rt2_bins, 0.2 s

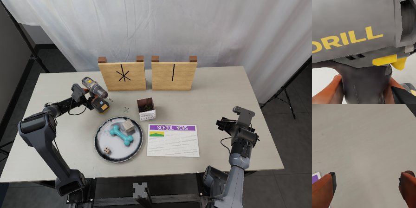R 197 -399 205, 54 -28 -79, -47 -88 0, 80. L 477 286 107, 70 -59 -40, -70 -67 -24, 45. Camera -130 -45 942, 53 -2 -85, -4 -100 0

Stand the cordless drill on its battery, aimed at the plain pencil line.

0 128 129 128 128 128 128 50 128 128 126 129 128 128 203
